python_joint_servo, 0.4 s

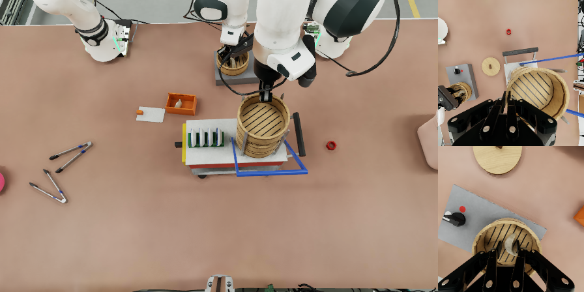R joints 70 27 9 -115 -8 142 54, 109 67 74, 0 -1 -100, 52 -86 1, 41. L joints -18 8 -25 -101 7 108 -130, 459 140 340, 2 3 -100, 99 -10 2, 8. Camera 829 27 933, -35 -2 -94, 0 100 -2
right.servo_j([1.228, 0.463, 0.157, -2.010, -0.134, 2.478, 0.949])
right.gripper.move(0.041)
left.servo_j([-0.320, 0.147, -0.443, -1.768, 0.126, 1.888, -2.264])
left.gripper.move(0.008)

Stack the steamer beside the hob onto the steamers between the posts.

left.servo_j([-0.317, 0.179, -0.444, -1.777, 0.106, 1.927, -2.249])
left.gripper.move(0.000)
